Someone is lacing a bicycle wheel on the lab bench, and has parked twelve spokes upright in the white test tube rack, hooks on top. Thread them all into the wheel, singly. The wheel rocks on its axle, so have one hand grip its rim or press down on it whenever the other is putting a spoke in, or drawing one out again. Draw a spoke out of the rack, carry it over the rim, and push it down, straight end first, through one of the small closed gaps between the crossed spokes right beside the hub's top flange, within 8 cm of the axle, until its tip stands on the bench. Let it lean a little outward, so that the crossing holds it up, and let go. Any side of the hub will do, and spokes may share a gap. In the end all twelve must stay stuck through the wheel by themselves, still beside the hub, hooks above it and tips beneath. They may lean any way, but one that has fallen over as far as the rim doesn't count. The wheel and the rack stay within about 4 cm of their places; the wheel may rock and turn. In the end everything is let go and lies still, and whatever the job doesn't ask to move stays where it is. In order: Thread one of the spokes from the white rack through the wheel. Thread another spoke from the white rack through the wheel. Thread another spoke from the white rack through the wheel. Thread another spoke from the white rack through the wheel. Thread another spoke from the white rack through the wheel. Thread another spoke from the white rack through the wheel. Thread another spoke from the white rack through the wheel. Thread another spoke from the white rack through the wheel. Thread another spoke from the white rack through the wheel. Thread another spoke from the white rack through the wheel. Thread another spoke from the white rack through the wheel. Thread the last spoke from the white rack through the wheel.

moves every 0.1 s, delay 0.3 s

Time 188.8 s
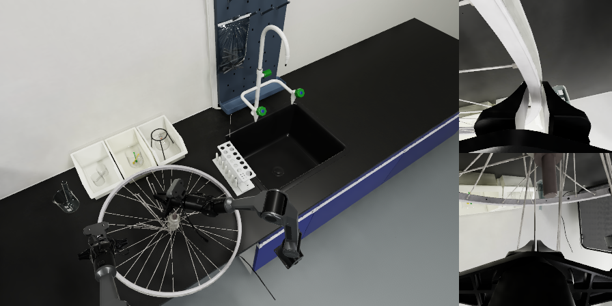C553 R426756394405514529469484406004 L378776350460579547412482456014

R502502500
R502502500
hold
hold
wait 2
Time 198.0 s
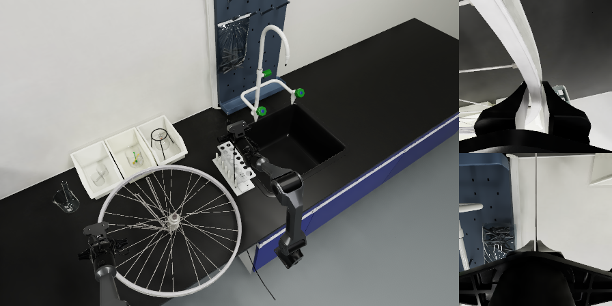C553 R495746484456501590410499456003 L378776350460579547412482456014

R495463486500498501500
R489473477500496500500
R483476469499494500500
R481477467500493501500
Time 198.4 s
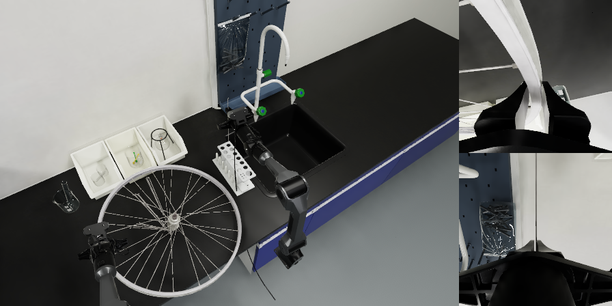C553 R495727484456499590410500456003 L378776350460579547412482456014

R478482465499492501500
R476489464499492501500
R476495464498492500500
R475501464497491500500
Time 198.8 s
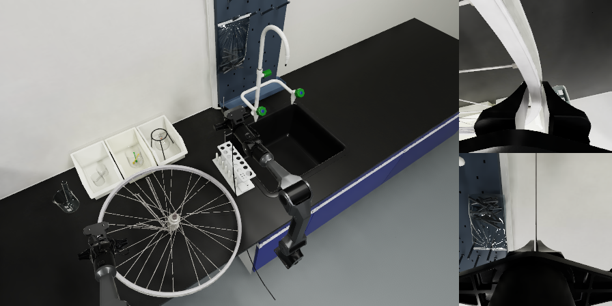C553 R490717473449499586414500449003 L378776350460579547412482456014

R474505464496491500500
R475507466496491500500
R474509465497491500500
R473510465496491500500
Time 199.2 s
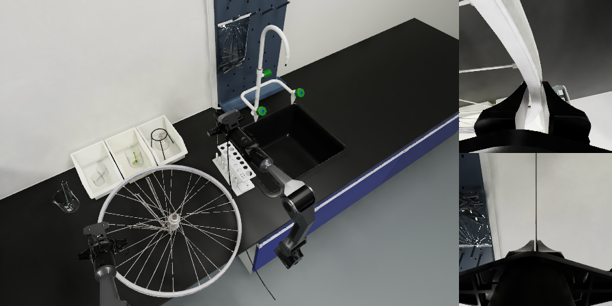C553 R481715461441499581419498441003 L378776350460579547412482456014

R474510466496491501500
R474509466496490501500
R474510465497490500500
R474510466497490500500
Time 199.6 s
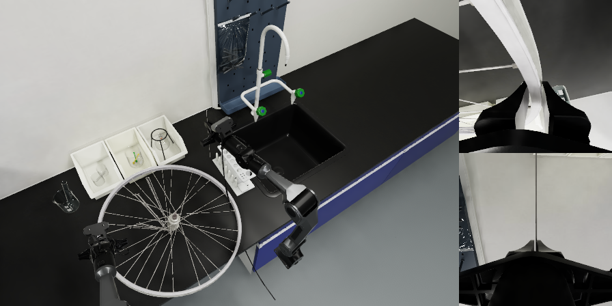C553 R473716450433501574426496433003 L378776350460579547412482456014

R473510466497490500500
R473510465497490500500
R474510466496491501500
R474509466497491501500
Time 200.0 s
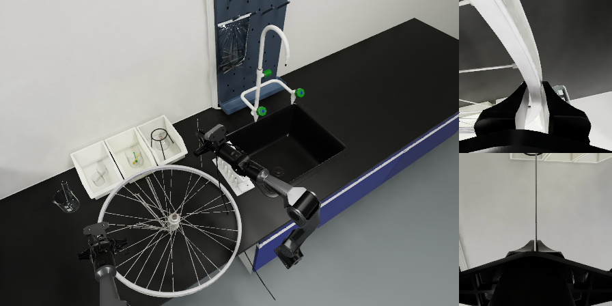C553 R465717438425502566434495425003 L378776350460579547412482456014

R474509465497490501500
R475508467497490501500
R474508466497490501500
R473509465497490501500
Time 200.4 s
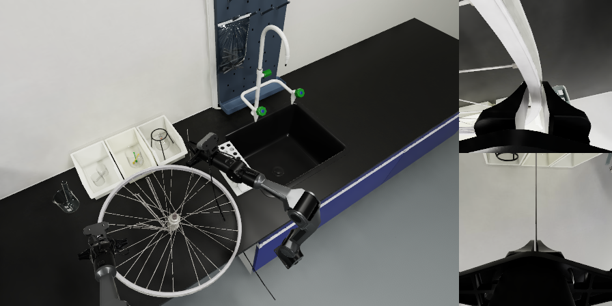C553 R457719428419504559441492419003 L378776350460579547412482456014

R473509467497491501500
R472511467497491501500
R472512469497491501500
R474510472497492501500
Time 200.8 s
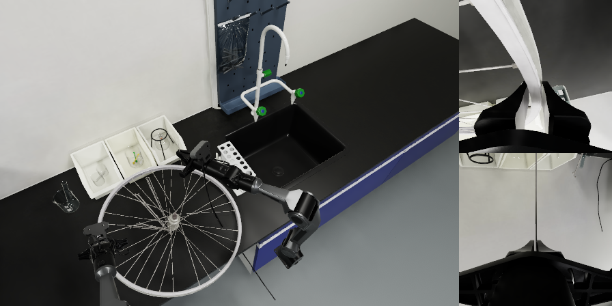C553 R450719416413504549451489414003 L378776350460579547412482456014

R479507479498494502500
R482506483498495502500
R485505486498496502500
R487504488498497501500
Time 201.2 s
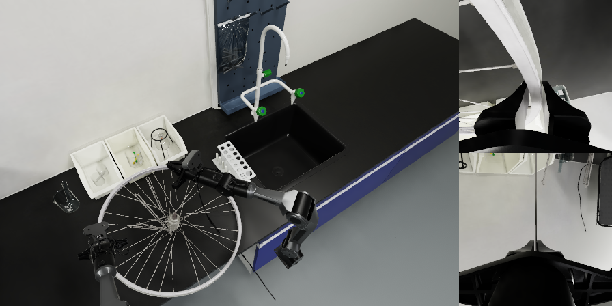C553 R442721405408504540460487409003 L378776350460579547412482456014

R488504489498497501500
R489504491498498501500
R490505493499498501500
R490505493
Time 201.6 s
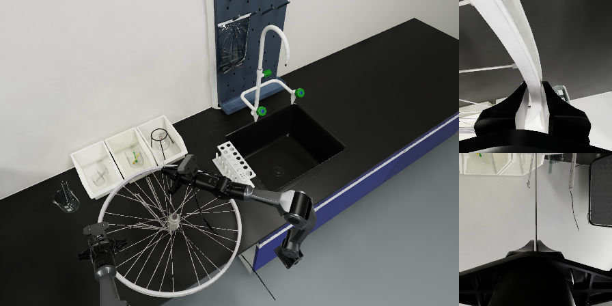C553 R438722399407503536464485408003 L378776350460579547412482456014

R491504493499498501500
R492504494
R493503496
R494503498
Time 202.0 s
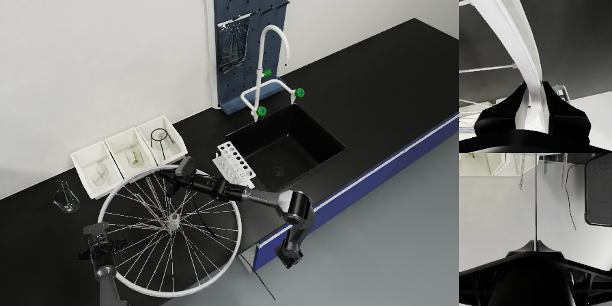C553 R436722397406503534466484407003 L378776350460579547412482456014

R495503499
R496503500
R496503500
R496503500
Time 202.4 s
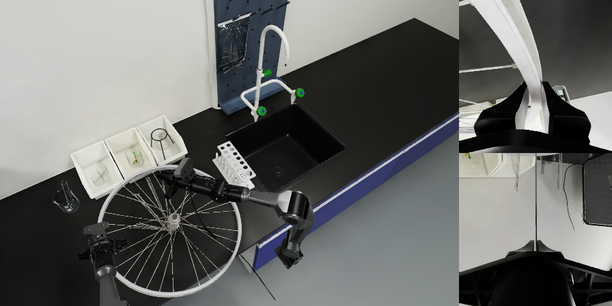C553 R435723396406503533467484407003 L378776350460579547412482456014

R497502500
hold
hold
hold
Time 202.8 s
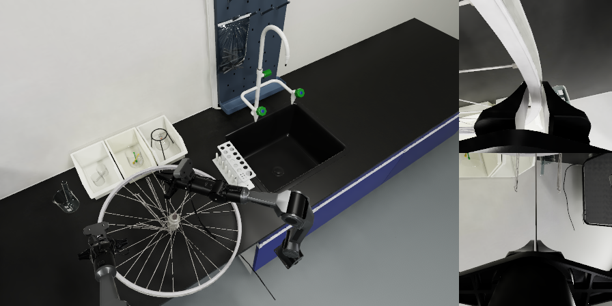C553 R434723396406503533467483407003 L378776350460579547412482456014

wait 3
R498509499500499500500
R496517498
R493530497500498499500
R491542496
R491547497501498499500
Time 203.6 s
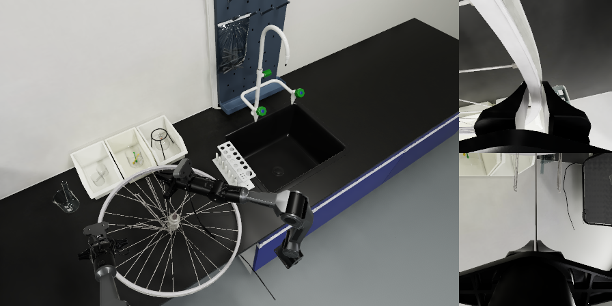C553 R434723396405502533468483407003 L378776350460579547412482456014

R492546498
R493542498
R494536497500499498500
R497527497
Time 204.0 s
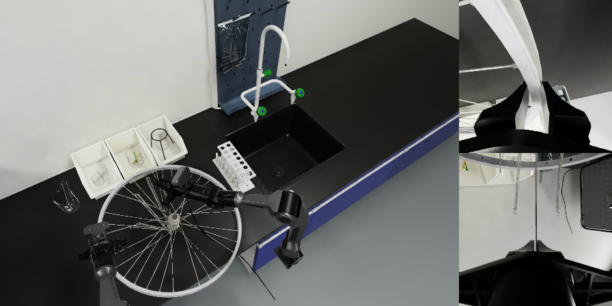C553 R430738395405502531469484406003 L378776350460579547412482456014

R498522498499499497500
R499519498498499496500
R499518498498499495500
R500516497498499495500
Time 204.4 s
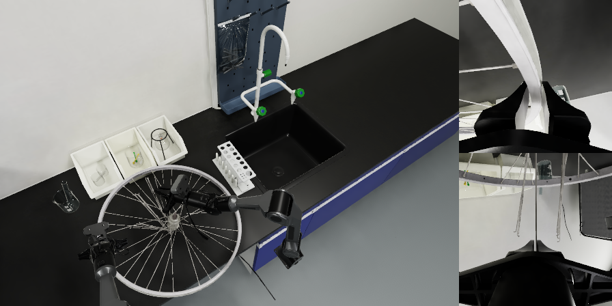C553 R428747395405504530470484406003 L378776350460579547412482456014

R501515497499499495500
R501514497499499496500
R501515497498499496500
R501515497498500495500
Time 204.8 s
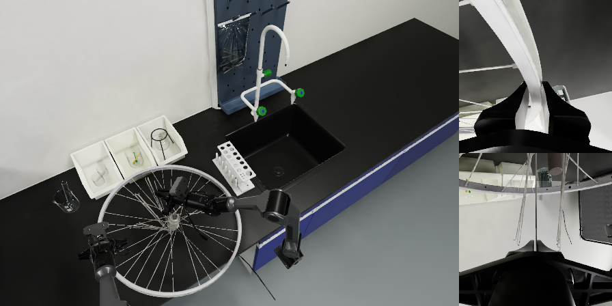C553 R428751394405507530470484406003 L378776350460579547412482456014

R501515497498500495500
R502512498499500496500
R503509499499500497500
R503506500
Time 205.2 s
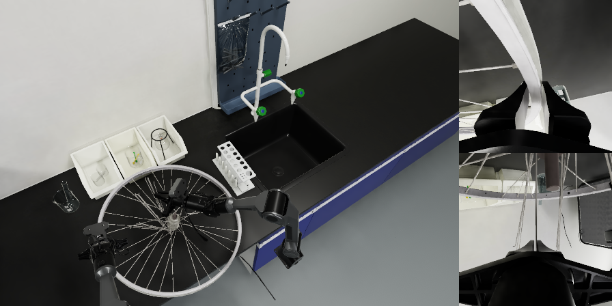C553 R427755394405510529470484406003 L378776350460579547412482456014

R503506500
R503506500
R503505500
R503505500
R503504500
R502503500
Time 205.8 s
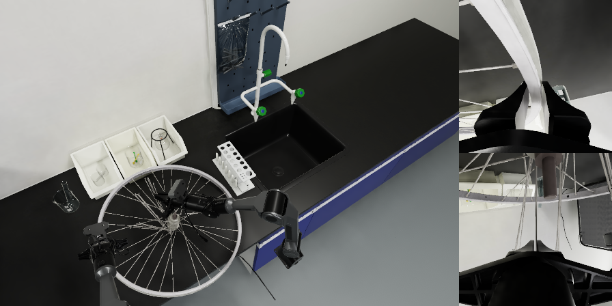C553 R427756393405511529470484406003 L378776350460579547412482456014

R502501500
hold
hold
hold
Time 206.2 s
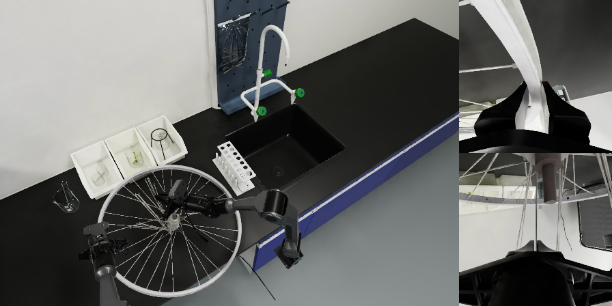C553 R427757393405512529470483406003 L378776350460579547412482456014

hold
hold
R500501500500500499539
R500501500500500500539
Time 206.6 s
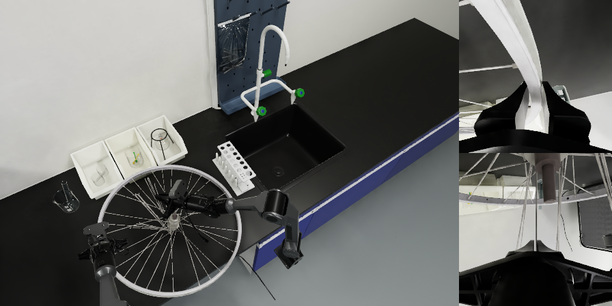C553 R427757393405513529469483406003 L378776350460579547412482456014

R499498500501500501525
R498493501501500503506
R498492501501500503500
R498493501
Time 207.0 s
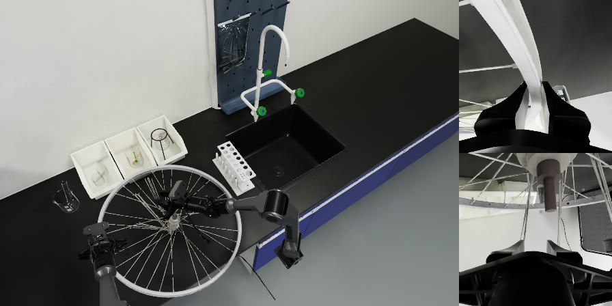C553 R428759393406516529469484406038 L378776350460579547412482456014

R499494501
R509492497
R519491495
R531489491
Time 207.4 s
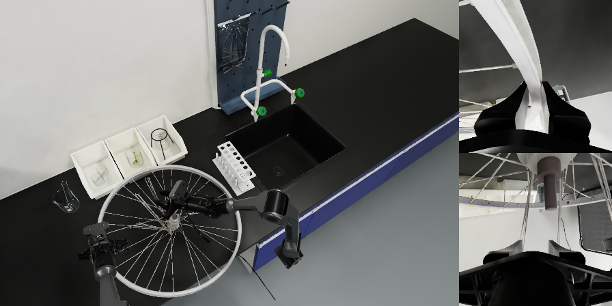C553 R428758393405514529469484406041 L378776350460579547412482456014

R538488489502500501500
R533491491
R533491491504500501500
R535492491505500501500
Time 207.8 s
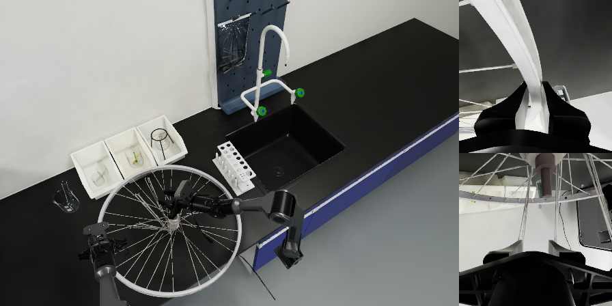C553 R434755391405513529470484406041 L378776350460579547412482456014

R531495492505500501500
R529495492506500501500
R527497493506500501500
R525499494505500500500
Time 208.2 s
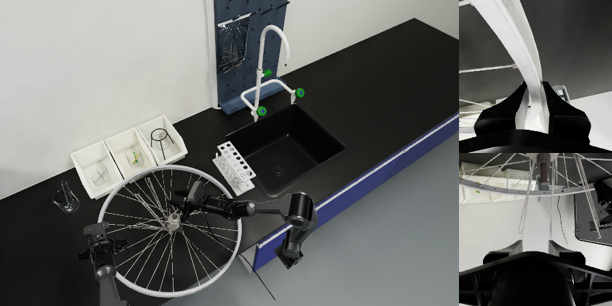C553 R446749388405508529470488405041 L378776350460579547412482456014

R519502496504500500500
R515504497503500499500
R512506497503500498500
R510508497503500498500
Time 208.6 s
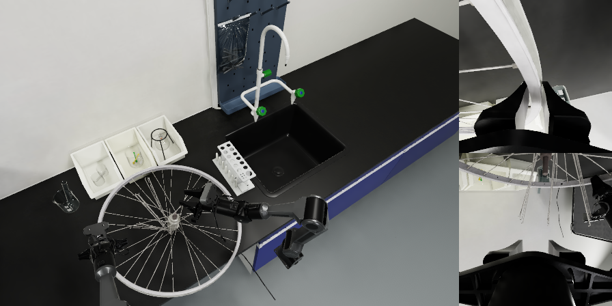C553 R456744385404502529471493404041 L378776350460579547412482456014

R508509498502500497500
R506510498502500497500
R505510498501500497500
R505512499501500497500
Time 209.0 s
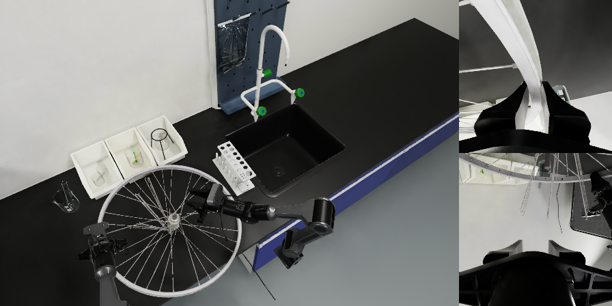C553 R461741384404498529471497404041 L378776350460579547412482456014

R504512499501500497500
R501513500500500496500
R499513500500500496500
R497515501499500496500
